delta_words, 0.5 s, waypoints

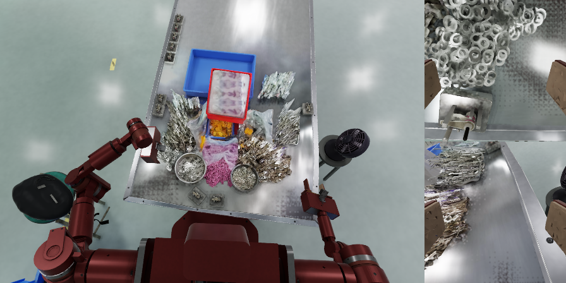R 440 1085 229, 6 41 91, 92 32 -21, 74. L -261 1095 380, 10 99 -5, -7 -5 -100, 74. Camera 1167, -1 93 37, 100 1 0

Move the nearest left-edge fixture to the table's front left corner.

R right 1 up 3 away 1 L left 61 up 4 away 39 tipaway 2 cw 11 tipright 4
